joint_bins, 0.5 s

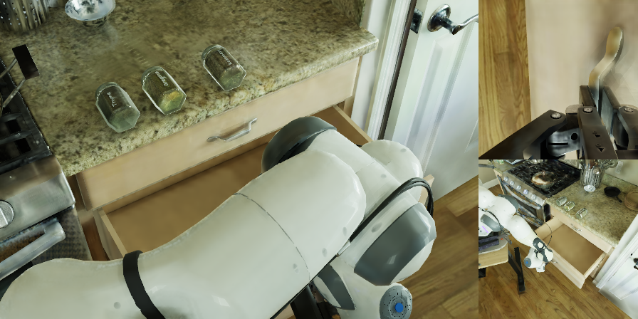R joints -50 81 10 -91 87 152 -73, 450 -265 -322, 52 34 -79, 69 38 62, 12. Camera -213 -115 852, 67 -1 -74, -1 -100 0

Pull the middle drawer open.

121 126 121 123 123 121 125 0
